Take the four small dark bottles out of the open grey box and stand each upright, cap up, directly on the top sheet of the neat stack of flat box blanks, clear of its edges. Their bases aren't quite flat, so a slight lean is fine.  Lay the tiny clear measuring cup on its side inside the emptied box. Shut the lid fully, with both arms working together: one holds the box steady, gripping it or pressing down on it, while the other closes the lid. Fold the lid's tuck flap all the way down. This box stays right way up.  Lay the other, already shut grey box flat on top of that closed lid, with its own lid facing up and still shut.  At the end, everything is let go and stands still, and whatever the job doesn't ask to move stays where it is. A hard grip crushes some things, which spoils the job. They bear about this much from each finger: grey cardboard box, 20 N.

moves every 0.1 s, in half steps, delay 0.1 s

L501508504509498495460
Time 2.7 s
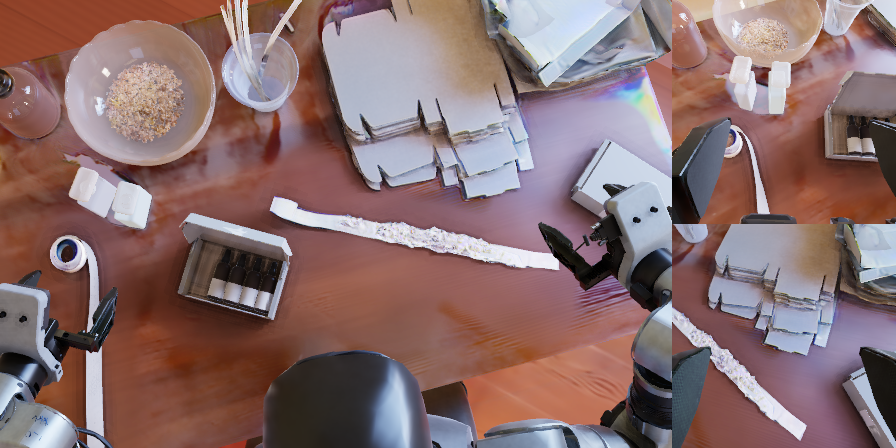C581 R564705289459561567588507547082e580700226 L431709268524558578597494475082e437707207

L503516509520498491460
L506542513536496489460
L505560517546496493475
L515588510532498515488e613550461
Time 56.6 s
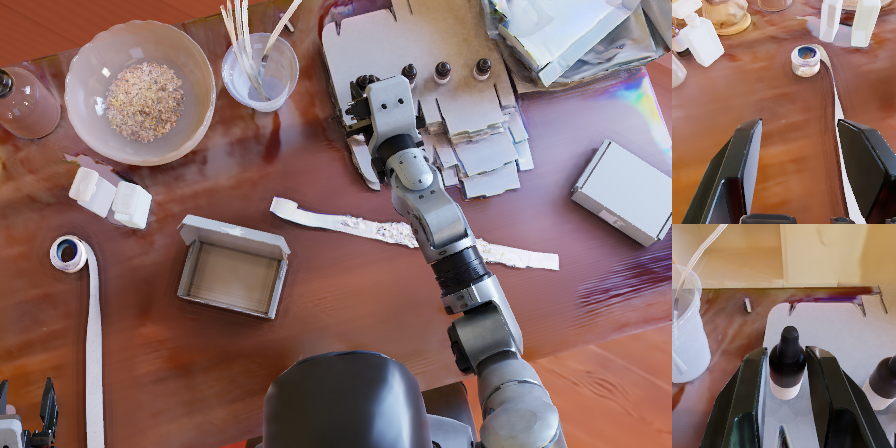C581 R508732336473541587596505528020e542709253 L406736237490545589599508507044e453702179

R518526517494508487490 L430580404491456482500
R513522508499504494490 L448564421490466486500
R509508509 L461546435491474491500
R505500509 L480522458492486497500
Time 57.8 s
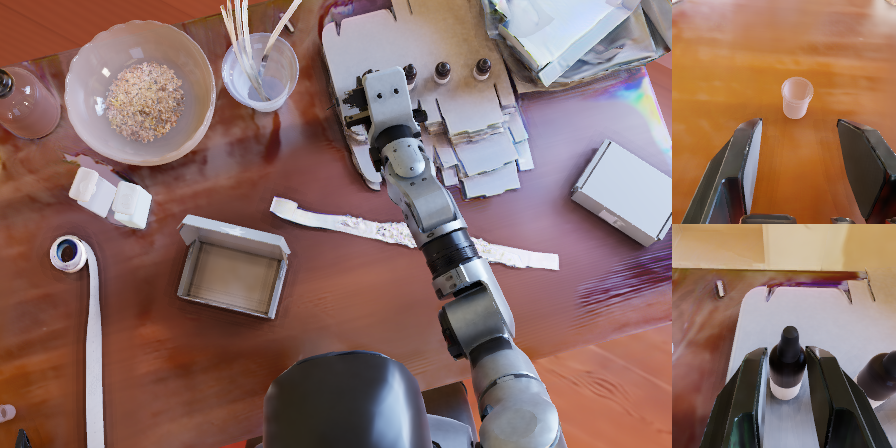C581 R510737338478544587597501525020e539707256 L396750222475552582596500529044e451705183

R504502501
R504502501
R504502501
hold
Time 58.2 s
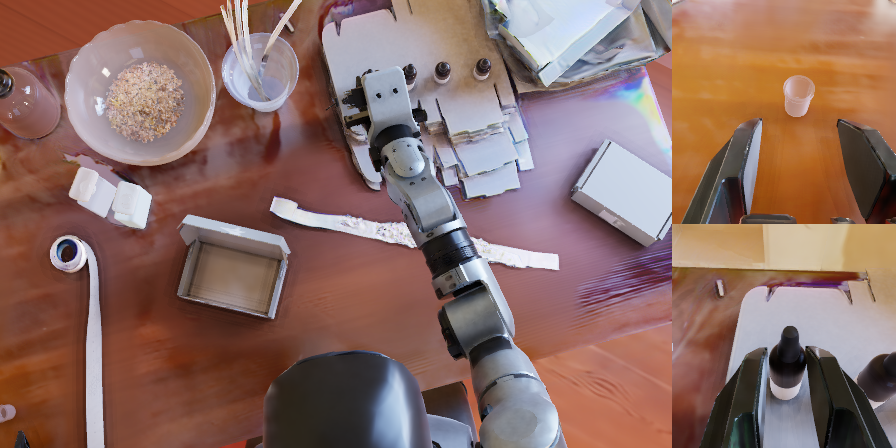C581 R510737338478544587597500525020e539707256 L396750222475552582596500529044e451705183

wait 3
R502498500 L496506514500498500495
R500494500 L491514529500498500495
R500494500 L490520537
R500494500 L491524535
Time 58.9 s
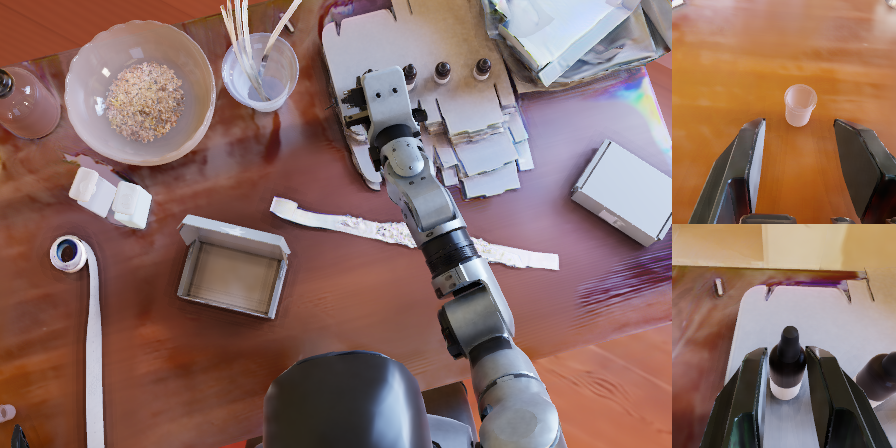C581 R510737338478545587597499525020e539706256 L395750225474551582595499531040e450706185

R498494502502500502520 L494526527
R498494502502500502520 L494524527
R498494502504500503514 L497516518
R496492501 L498510510
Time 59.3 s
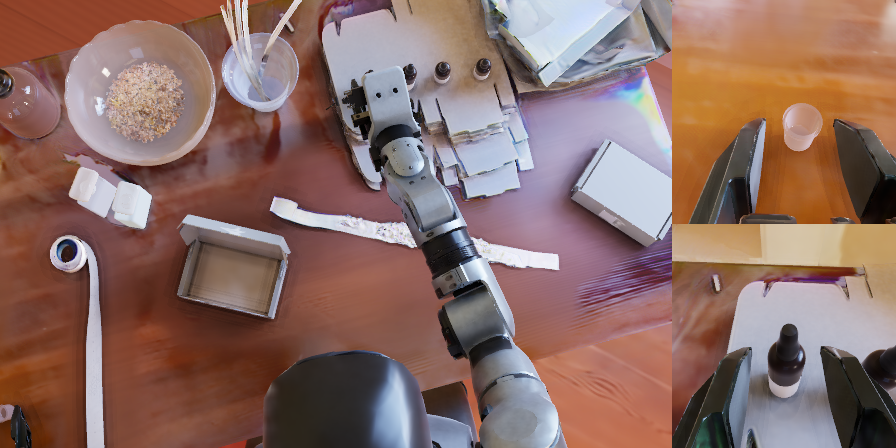C581 R511738338479546586597499524038e539707256 L393754230474551582595499531040e448708189

R495492503 L501506504498504502473
R495492503 L501504504498504502473
R501482480 L503502507498504500485
R509472457 L503502507500502500492
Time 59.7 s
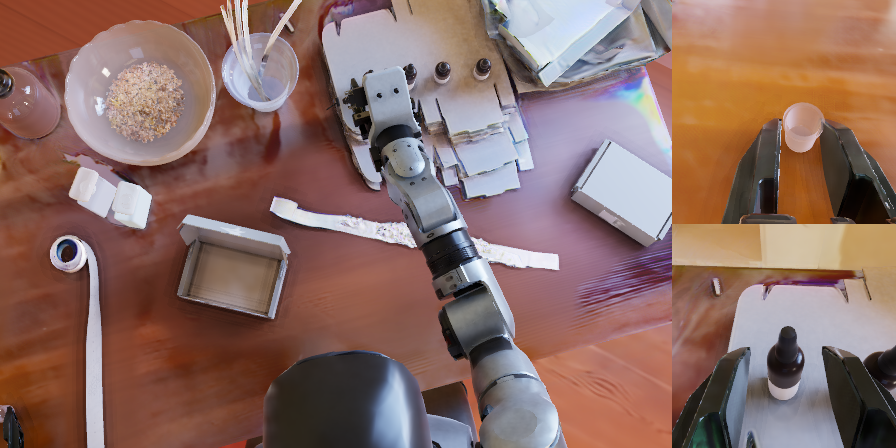C581 R511737338479545587597499524039e540707255 L393754230473552581595500531021e447708189

R511462445 L503502507500502500492
R504458448 L502502502500502500492
R499470467
R498484486
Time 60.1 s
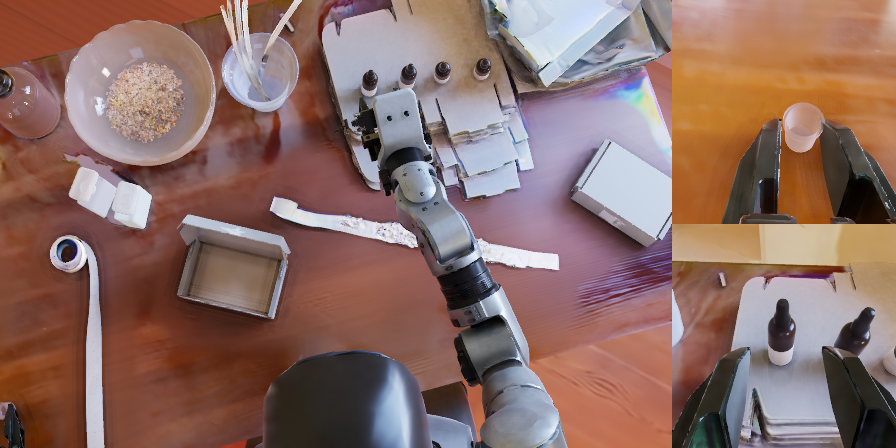C581 R513732330479544587597499524039e544712249 L393754231474552582595500530021e447708189

R498498498
R500504498
R500504498
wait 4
R491508478500490500462 L500472500
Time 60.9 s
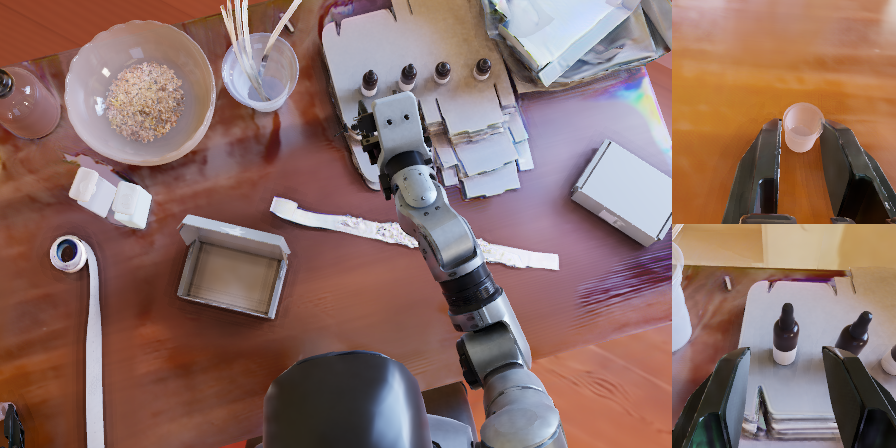C581 R513731329478544587597499524039e545713247 L393754231475552582595500530021e447707189

R482512457502478502462 L500444500
R468512434505464505477 L508426511501506508490
R457506423509456507500 L516424525504514515490
R450506415509452509500 L539450536500532526490
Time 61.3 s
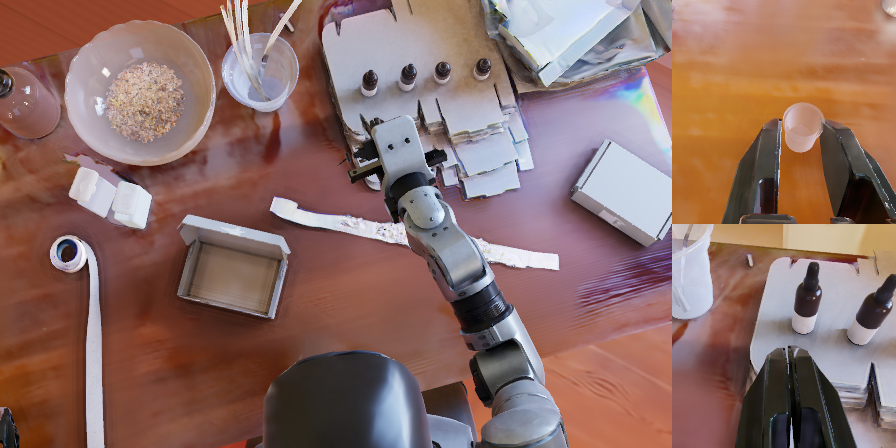C581 R511735320467545583593500537000e550715242 L395748230477554581596502527021e449704184

R449506413509450509500 L556472545496546536490
R449506413511450510500 L567490549493554543490
R453508412511450510500 L570494547491558547490
R457510414511452508500 L570496545493558547490
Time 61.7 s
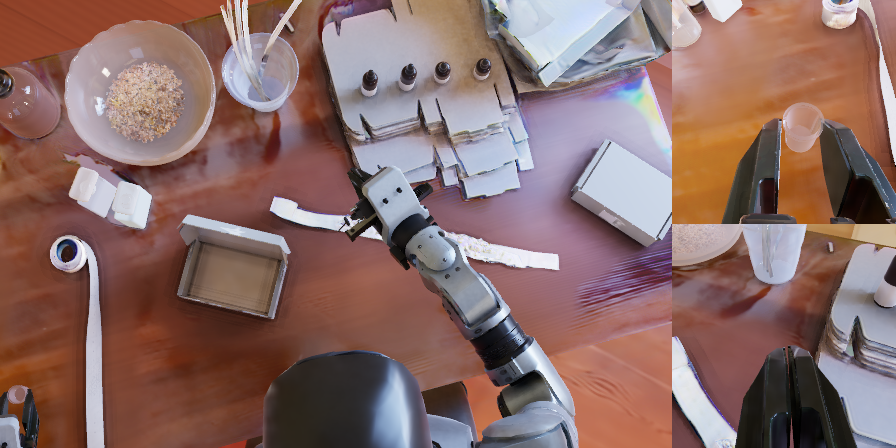C581 R503738304442540571578503562000e557715234 L404743238488553584598521500021e452703181

R459510415509452507500 L570496545493558547490
R461514415507452507500 L570498543493558545490
R465518416507452507500 L570498543491558545490
R468520420507454507500 L568498543491558545490
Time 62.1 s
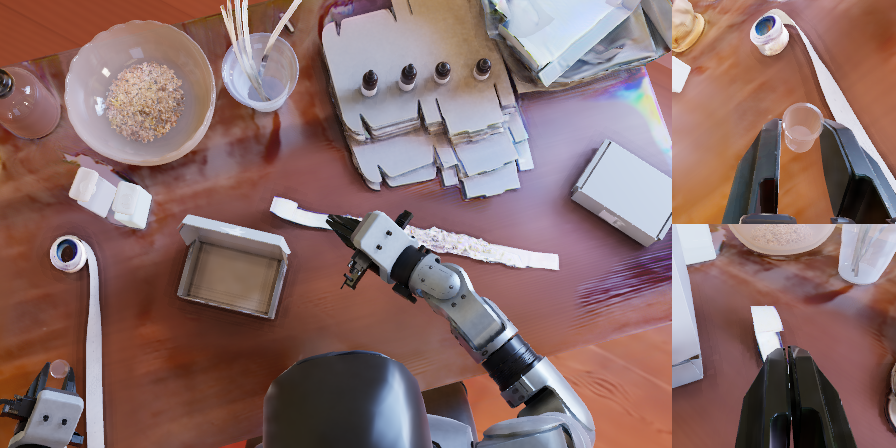C581 R496740289422534552556503583000e561715229 L416744245502557582583545466021e452703181

R470520420507454505500 L570498543491558545490
R478518436504462503500 L572500544491558545490
R484514449504470503500 L572498546493560545490
R492508472502484502500e493504495 L574498548493560543490
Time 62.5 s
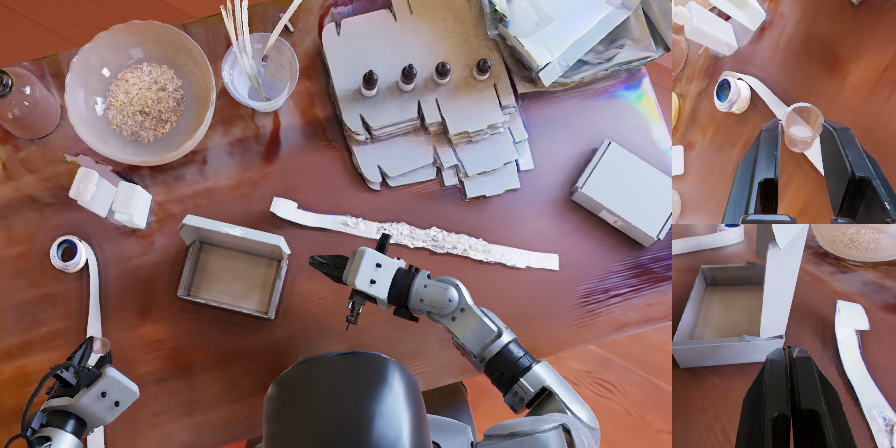C581 R491743276410529532533501594000e562714229 L427745252514565574552559438021e450703182

R500506488500494500500 L576498548493558543490e488516526
R502504498 L579500549491558543490e487522532
R506504501 L581502549491558543490
R504504501 L587504550489558543490
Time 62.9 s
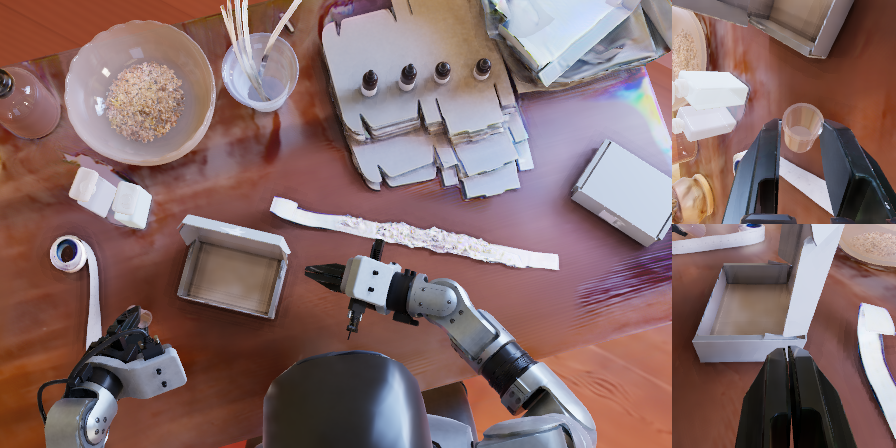C581 R490743273408528527528501596000e561715229 L442745262521575563504563423021e447706189

L591504553491556543490
L591504553492552539490
L588504548492548535490
L567512535492534525490
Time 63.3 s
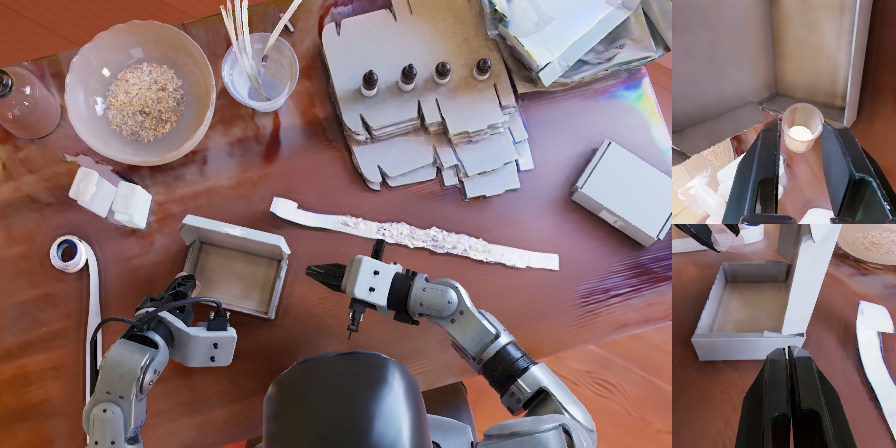C581 R490744274408529527529501596000e561715228 L457745272520583552464555425021e444711199

L547520522496522516490
L526532512497510506490
L516538513
L512536516
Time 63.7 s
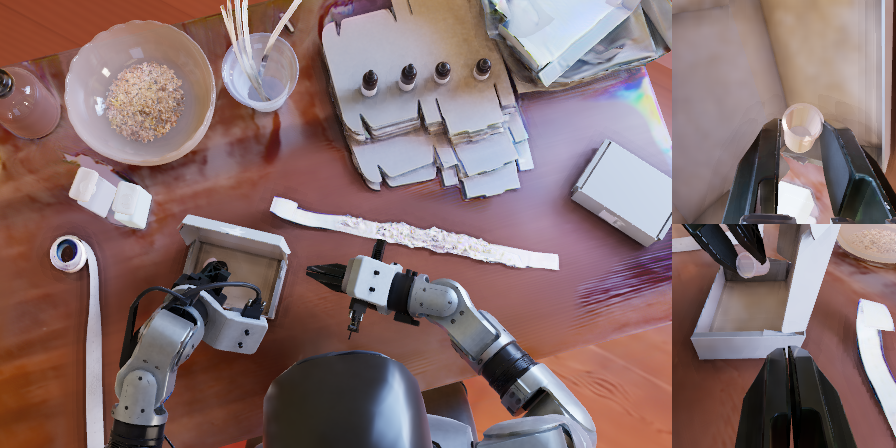C581 R490744274408529527529501596000e561715228 L462751275518587547454549426021e445714206

L512534516
L510518514
L511504510
L507500505502502498514
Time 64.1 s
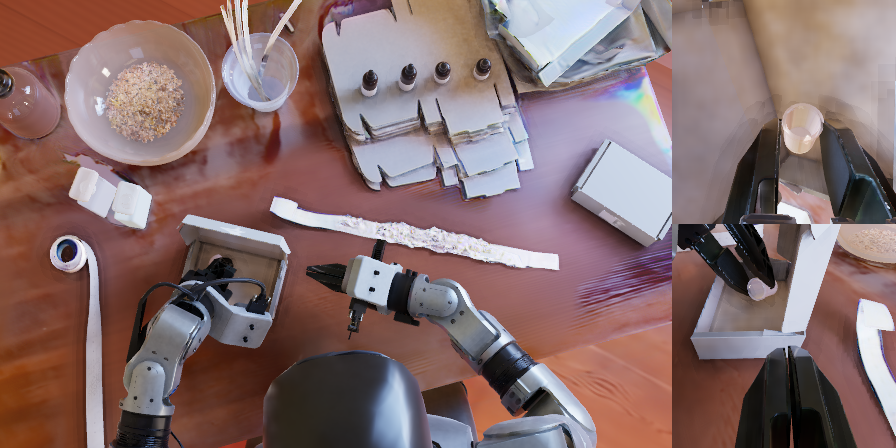C581 R490744274408529527529501596000e561715228 L463755276518586547454550427021e446715207

L508498503
L508496503502502498496
L508496503502502498491
L507494505
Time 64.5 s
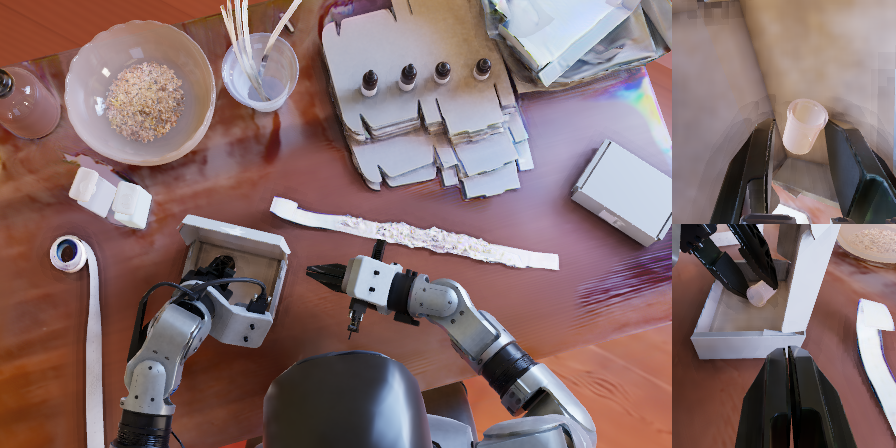C581 R490744274408529527529501596000e561715228 L463756276518586547454550426026e446715207

L505494505
L503494505
L504496503
L502498502500500500507
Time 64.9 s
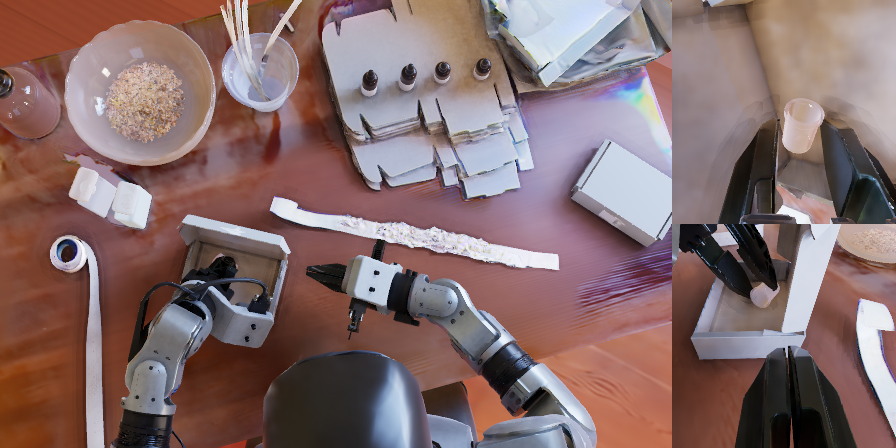C581 R490744274408529527529501596000e561715228 L463755277519586548454551427023e446715207

L500498502500500500507
L500500500500500500505
hold
hold
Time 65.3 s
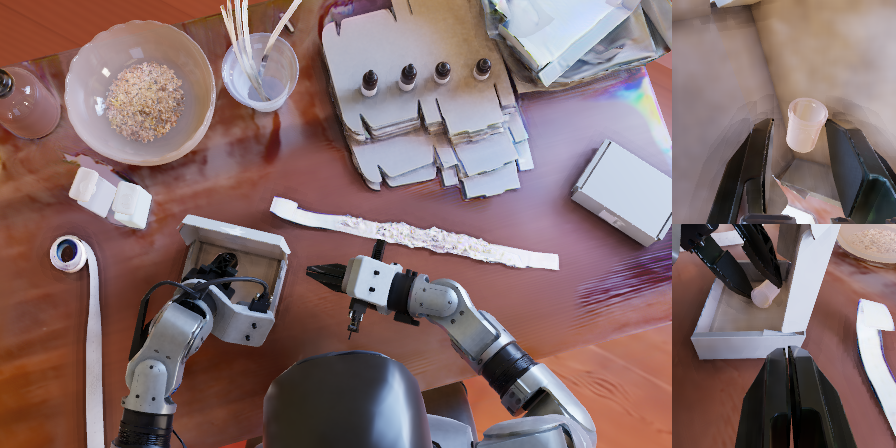C581 R490744274408529527529501596000e561715228 L464755277519586548454551428030e446715207

hold
L497492493
L496482489
L494466489
L498454490
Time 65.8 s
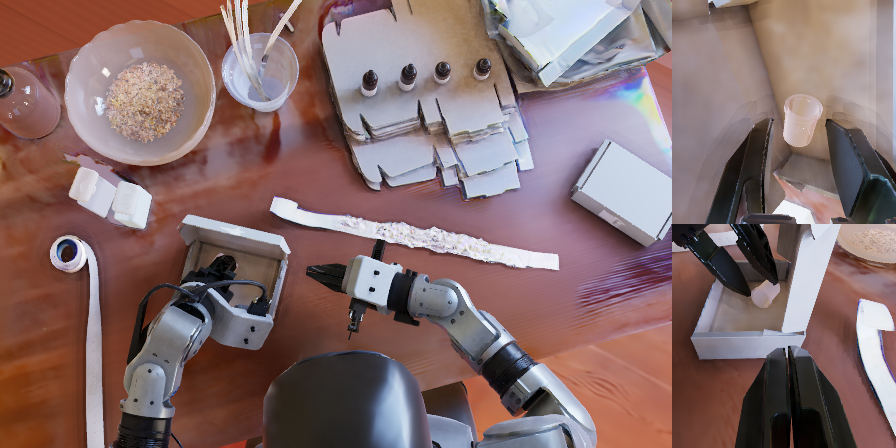C581 R490744274408529527529501596000e561715228 L463753276519586548453550427031e446714207

L496442487
L495432483
L493436481
L493444481e475476490
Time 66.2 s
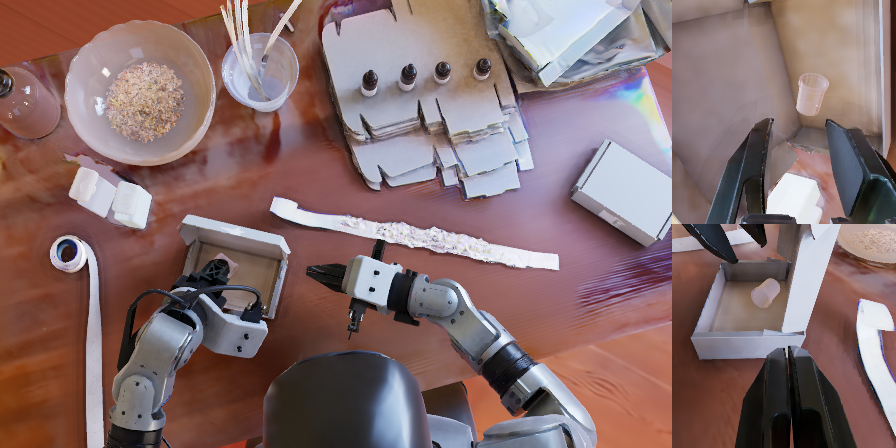C581 R490744274408529527529501596000e561715228 L462744273518586548453550428031e443713205

L496468487e481480495
L499484496
hold
hold
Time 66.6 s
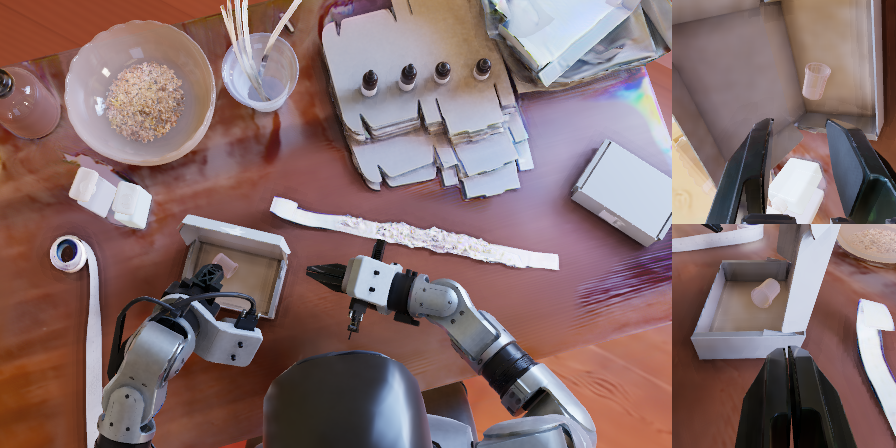C581 R490744274408529527529501596000e561715228 L462738272519586548453551428031e441710204

hold
hold
hold
hold
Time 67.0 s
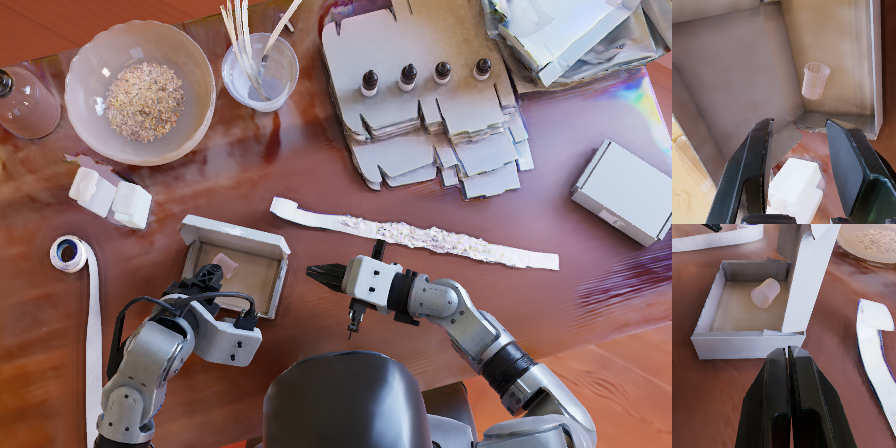C581 R490744274408529527529501596000e561715229 L461738271519586548453551428031e441710204

R485510506 L487500492497496491469
R470520513 L476502484495494481469
R463524515500498500500 L467492481490486462483
R468526511 L465480480486480449500
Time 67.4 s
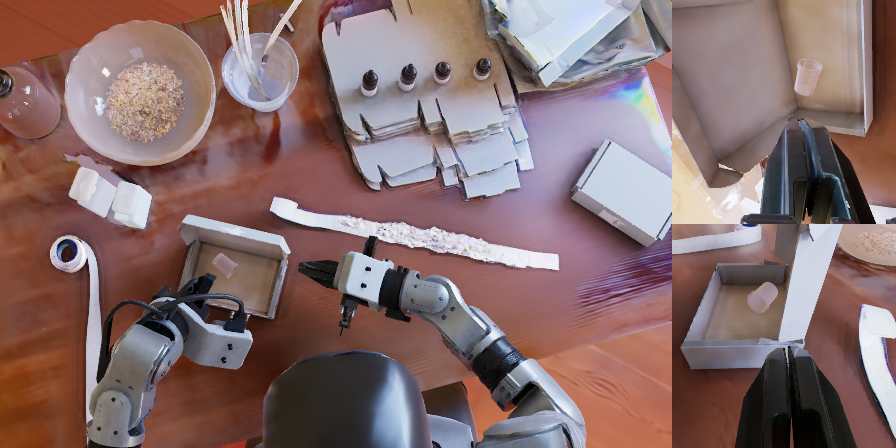C581 R487745275408528527529501596000e558716230 L459738269523586546459552425000e439708202

R474518508 L477464492483474441500
R477510505 L488454500479470440500
R486508502 L506450515474466443500
R492510499 L517450523470464445500e475482533
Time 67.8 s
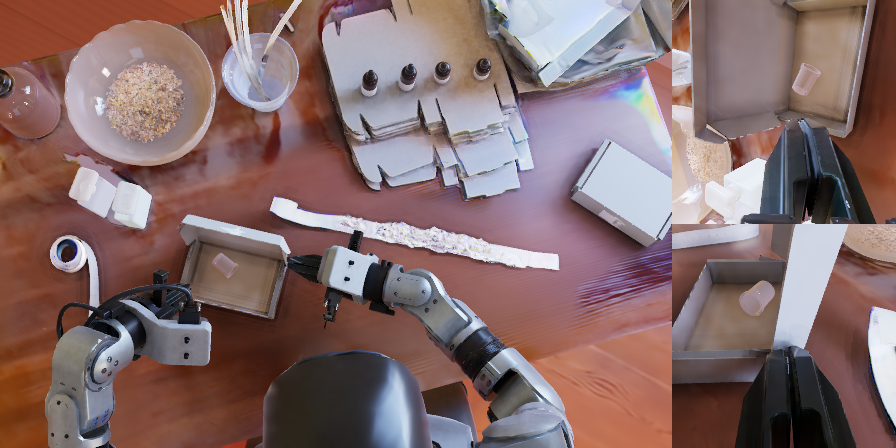C581 R483748277408528527529501596000e554717233 L456733268544579542489552415000e437705202

R498512500 L531458535466464446500e473480546
R498516498 L540468541464464448500
R500514498 L549482552464460448500
R503514496 L548496556459460451500
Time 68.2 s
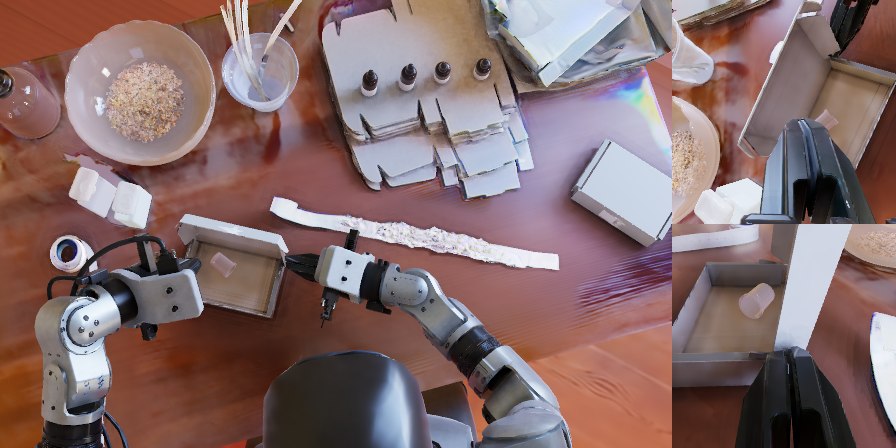C581 R481748277407526527528500596000e552717234 L463724277560569540525532409000e434704213

R503514496497498495500 L546514556460464455500
R501512496 L540528555459468461500
R503514496497498495500 L536540542471478475500
R503514496497500495500 L533540535482486485500
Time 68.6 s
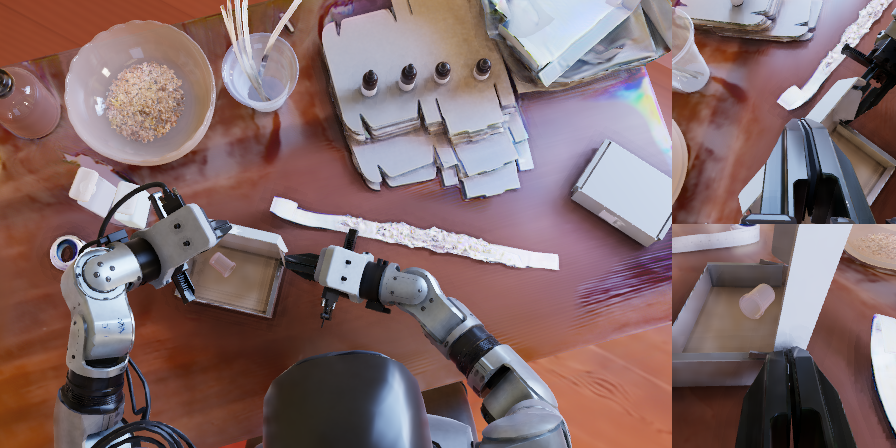C581 R481748277407526527528500596000e552717234 L471726287569561539546504412000e437707224

R503512496 L531540525491492495500
R503510496 L527532524
R503510496 L514520516
R503510496 L504508511
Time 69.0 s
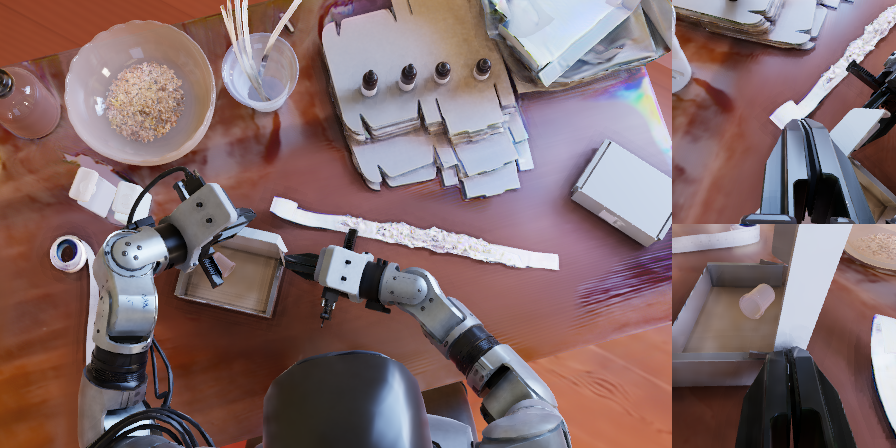C581 R481748277407526527528500596000e552717234 L477731289571560538549498413000e441710228

R503510496 L499500508
R503510496 L499498506
R503510496 L499498506
R503510496 L499498506
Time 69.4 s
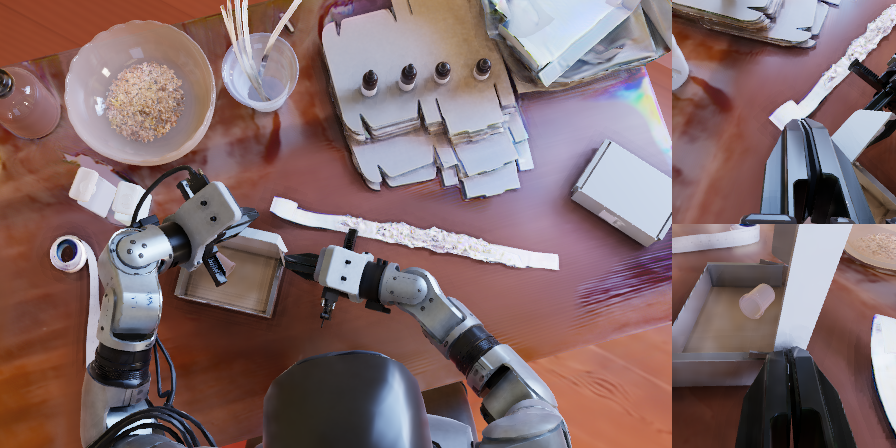C581 R481748277407526527528500596000e552717234 L477732290570561538549498413000e441710228

R503510496 L499498506
R503510496
R503510496
R503510496
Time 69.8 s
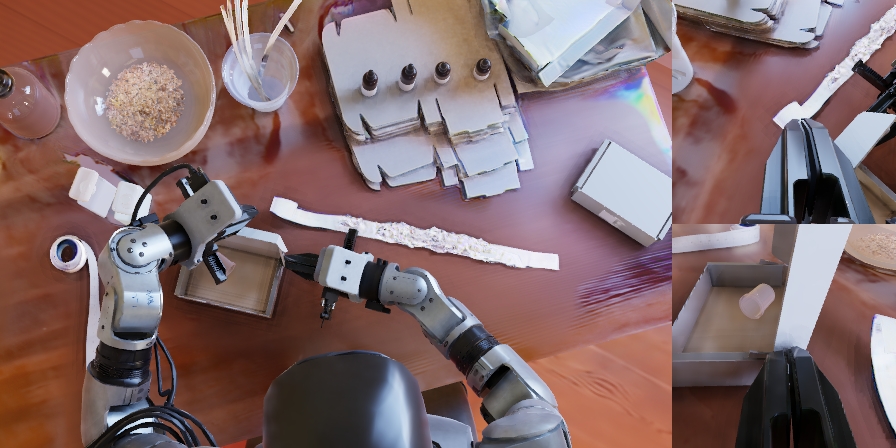C581 R481748277407526527528500596000e552717234 L477732290570561539549499413000e441710228

R503510496
R503510496 L495504483
R503510496 L491508466
R503510496 L487504451
R503510496 L486496449
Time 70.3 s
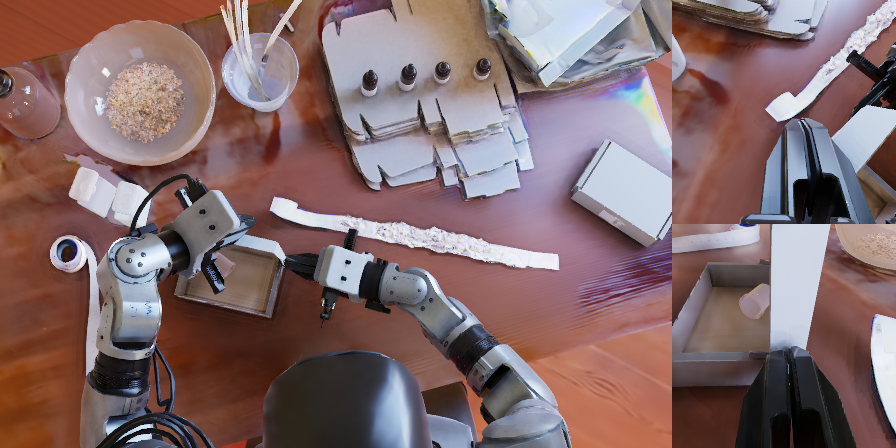C581 R481748277407526527528500596000e552717234 L475734286569561539550499413000e441711223

R503510496 L488496448
R503510496 L488500446
R503510496 L490506448
R503510496 L490512450
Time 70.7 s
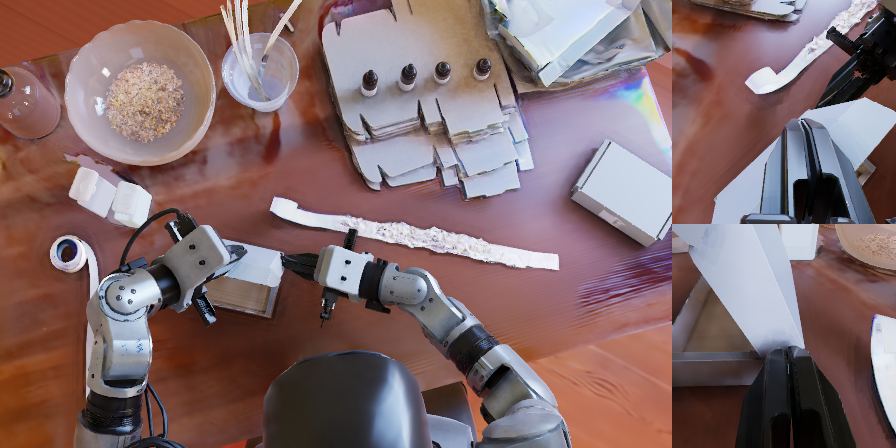C581 R481748277407526527528500596000e552717234 L473735276568561539550499414000e440711213

R503510496 L491520452
R503510496 L491526456
R503510496 L491534464
R503510496 L490544470
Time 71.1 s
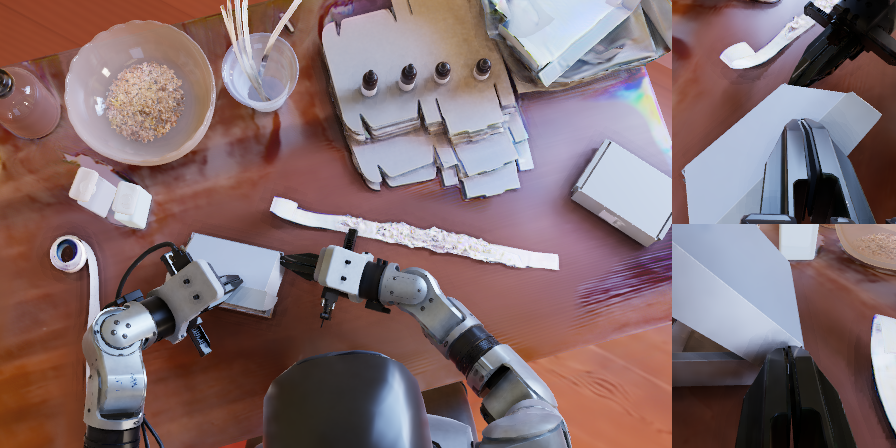C581 R481748277407526527528500596000e552717234 L471739269569560539550499413000e441710204

R503510496 L492548474
R503510496 L494550475
R503510496 L497544481
R503510496 L498540486
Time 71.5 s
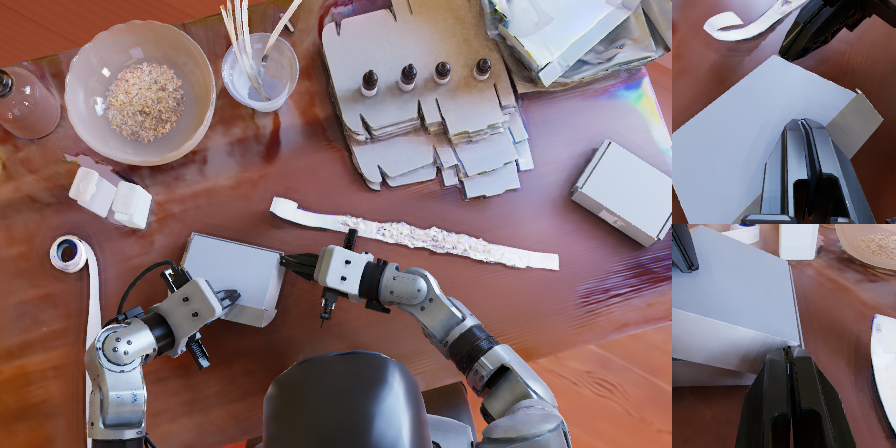C581 R481748277407526527528500596000e552717234 L470746266569560540550500413000e443711201

R503510496 L500536488
R503510496 L500534488
R503510496 L500512484498502498500
R503510496 L499490478501502496500
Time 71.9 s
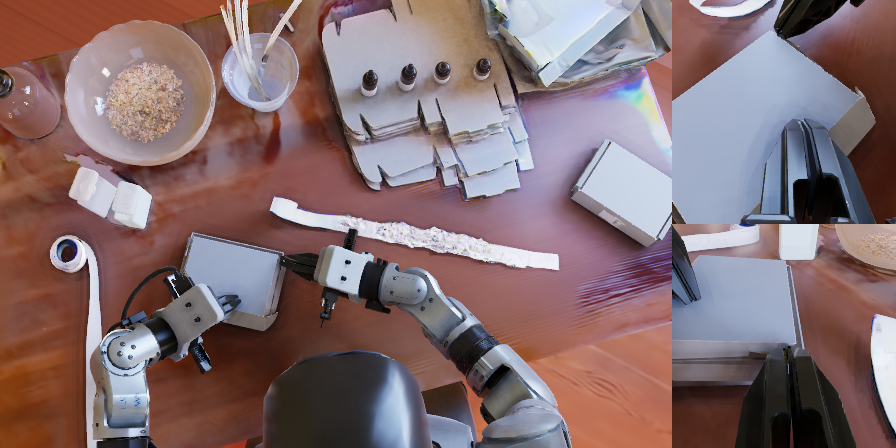C581 R481748277407526527528500596000e552717234 L470752265569560540550500413000e445711199

R503510496 L495486467503500492500
R503510496 L494492461504500488500
R503510496 L492500460504500488500
R503510496 L492506460504500488500
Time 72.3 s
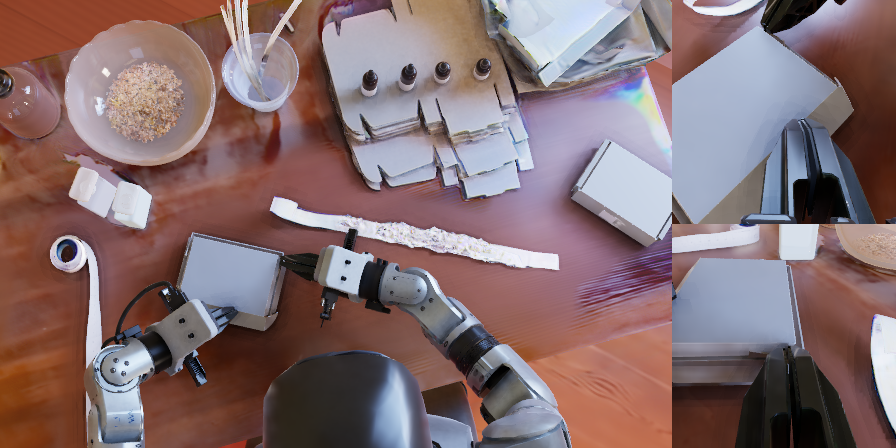C581 R481748277407526527528500596000e552717234 L468750260571557541549501413000e445710196

R503510496 L493518467501500492500
R503510496 L496530473
R503510496 L501528492501500494500
R503510496 L507524505501500492500
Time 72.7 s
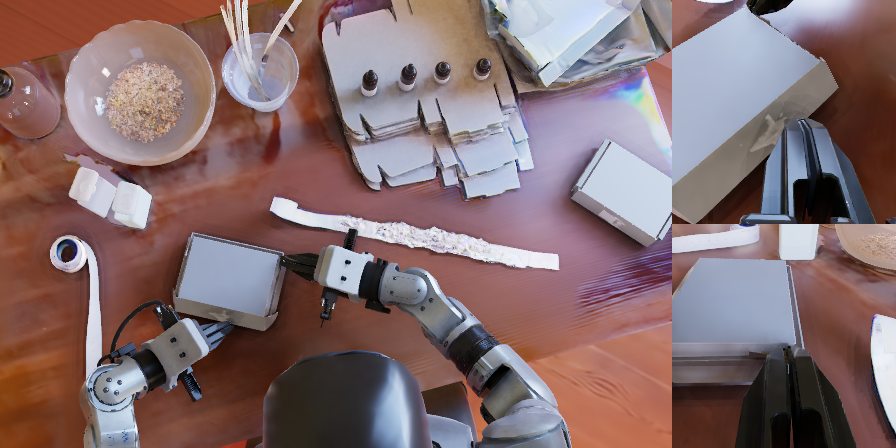C581 R481748277407526527528500596000e552717234 L467753256573553543550501413000e447710194

R503510496 L508514511501500492500
R503510496 L507510509499500494500
R503510496 L507506509
R503510496 L509504509499500496500
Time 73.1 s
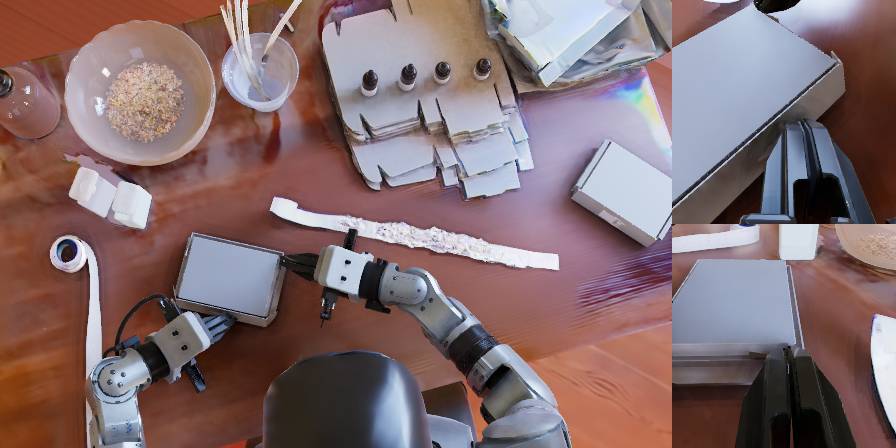C581 R481748277407526527528500596000e552717234 L468755260575550544550502413000e448713198

R503510496 L506504503
R503510496 L504504499
R503510496 L505502495
R503510494 L505502495
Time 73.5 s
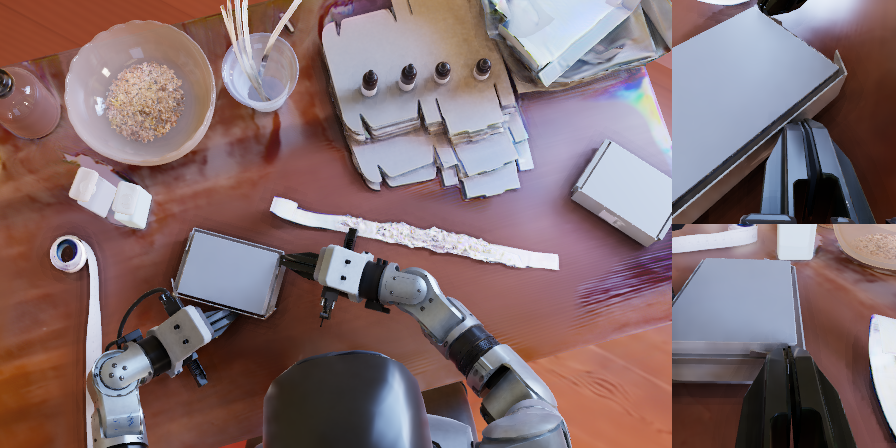C581 R481748278407526528529500596000e552717234 L469756261575550543549501413000e448713199

R503510494 L505500495
R503510494 L505500495
R503510494 L503500496
R503510496
R503510494
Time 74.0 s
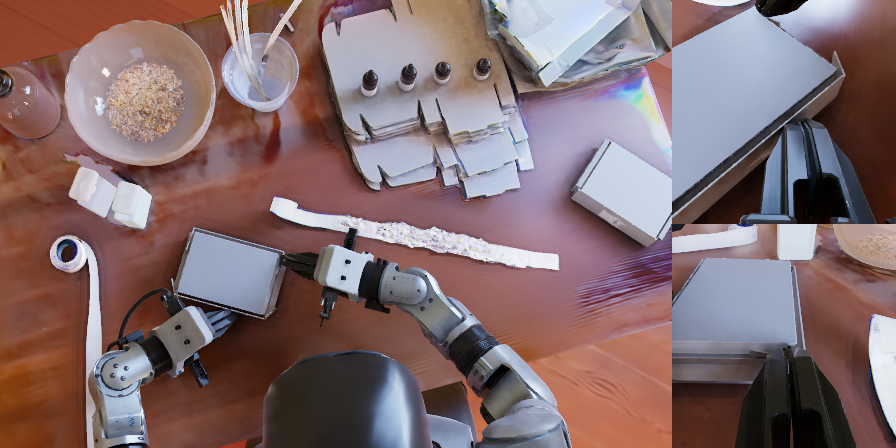C581 R481748278407526528529500596000e552717234 L469756261575549543549501413000e448713198

R503510494
R507494493 L489488492
R513480492 L476476486
R536466491497500493500 L452464480
R553454498497504495500 L438458480
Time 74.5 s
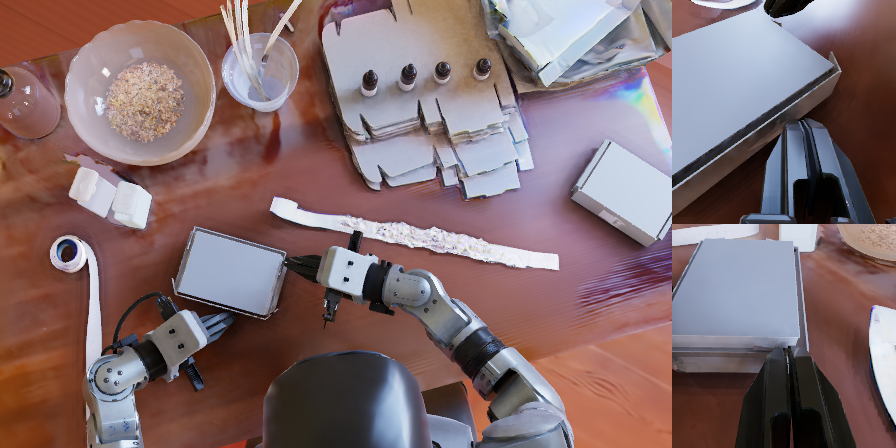C581 R484748276409531527528501596000e555716233 L467753259576549543550500413000e446712197

R585444515495518491500 L421452478
R613452528489528482500 L408448478
R630458534487536480500 L418456479
R634462535487538482500 L431462485e465462503
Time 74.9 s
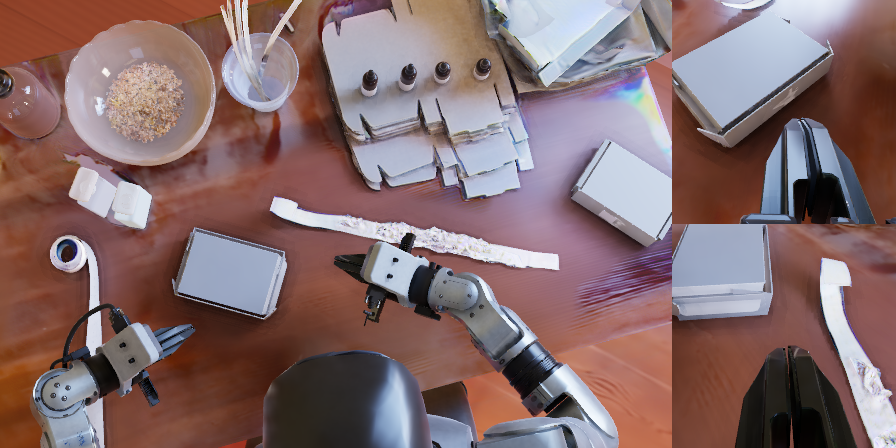C581 R502745278417544534540503592000e568711227 L454746255576549543549500413000e441707196

R639470532486542484500 L461478490e471466502
R643472532486544484500e536462461 L481490495
R645476531488546486500e526468462 L496498499
R651480530490546486500 L494500501
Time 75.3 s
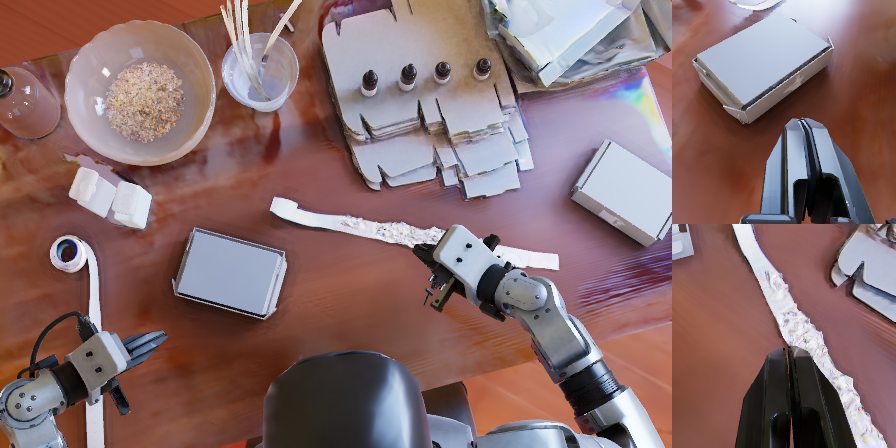C581 R528743282435560547562507578000e577703220 L448742253576548543549501413000e437702196

R656486526490548488500 L492500501e485482504
R656490524490548488500 L492500499e483480503
R659492521489550490500 L496500499
R661494517489550490500
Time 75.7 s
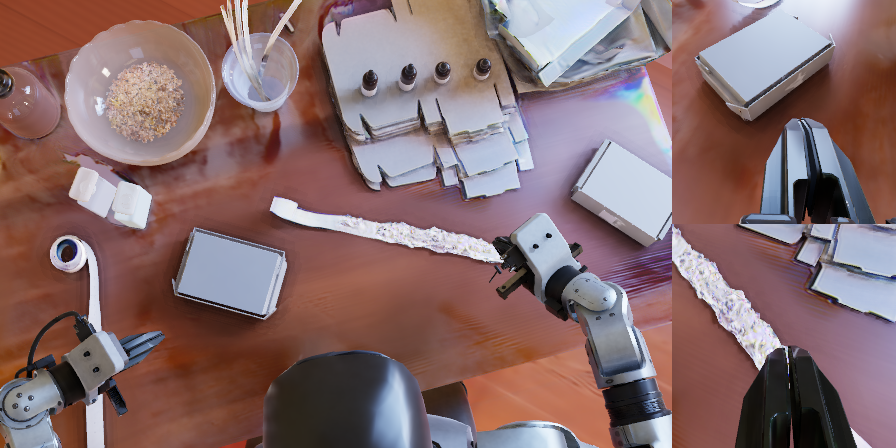C581 R554744285455570556582507557000e580698216 L448742253576549543549501413000e436700196

R664496513491552493500
R664496511493552493500
R665496507493554491500 Le489484504
R667494506495554491500 Le487484504
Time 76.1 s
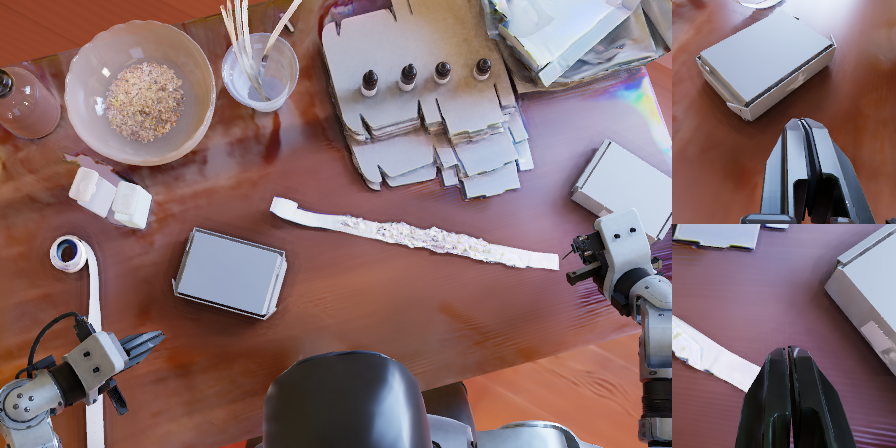C581 R585746286480578560597506525000e582695218 L447742254575549544550501413000e435700196

R662492501497552491500
R658490496498550490500
R627488493500538488500
R596488493500528488500
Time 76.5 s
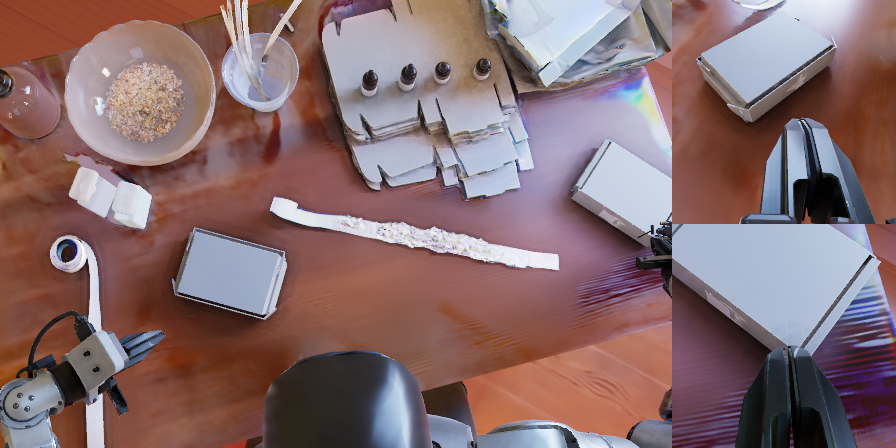C581 R609746286500580560600503497000e583694224 L448742254576549544550501413000e434698196

R556488494501514492500
R532486501503506494500
R516486502
R511484506505500495500
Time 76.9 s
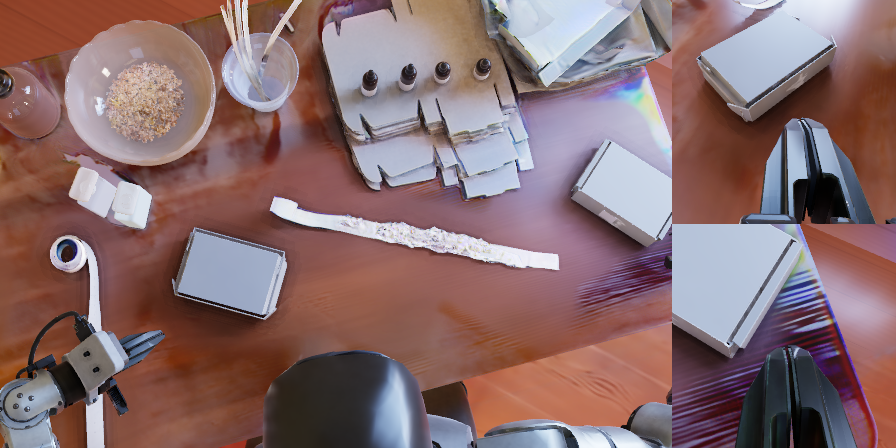C581 R615747285505581559599501490000e584693227 L447742253576549544550501413000e434698196

R511484508505500495500
R511482510505500495500
R507488507
R506492503
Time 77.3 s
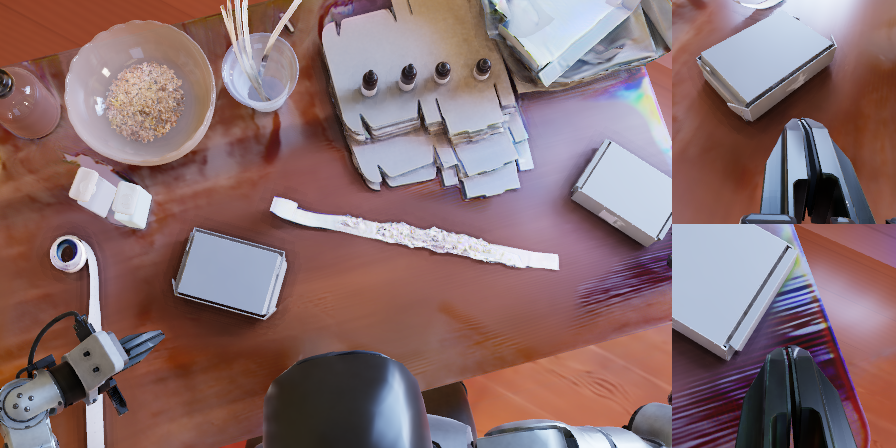C581 R616746285506580559600499490000e584693226 L447742253576549544550501413000e434698196

R504494503
hold
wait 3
R493520505
R486538510
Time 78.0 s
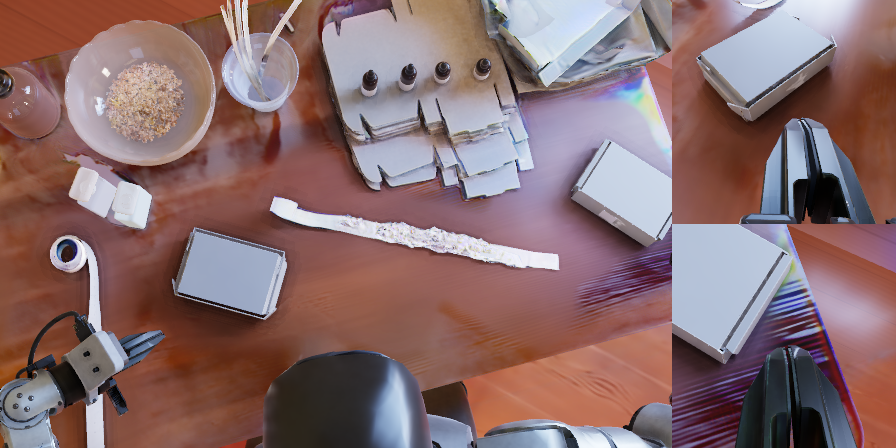C581 R616745286507579561599499490000e583694227 L447742253576549544550501413000e434698196

R478546513
R474546510
R466528509496504499500
R460516508498506500500
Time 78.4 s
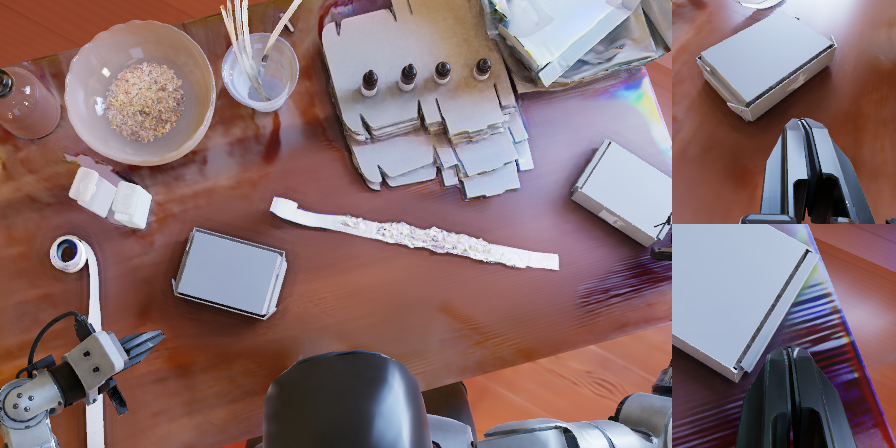C581 R613751289508579561599498489000e582697228 L447742253576549544550501413000e434698196

R452506511498506502500
R451500517502508502500
R451500517502508502500
R449500514501508504500
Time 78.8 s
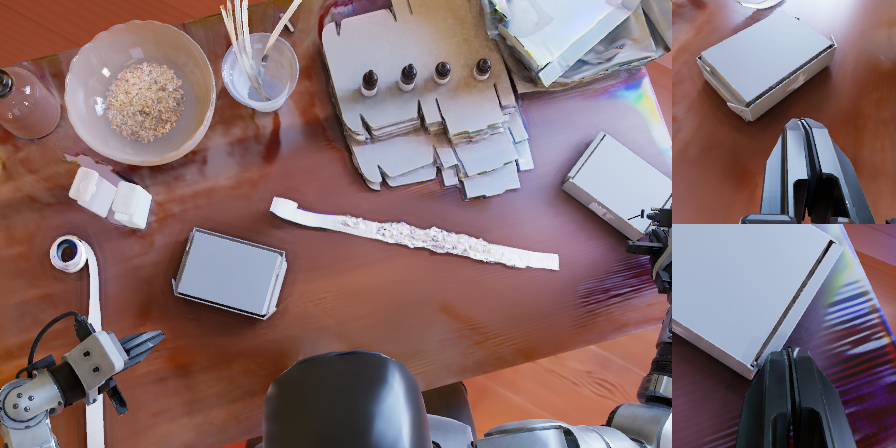C581 R605753291512580559599497485000e580700226 L447742253576549544550501413000e434698196

R451500517500508502500
R453500519500508502500
R454500521500506502500
R454500521502506502500
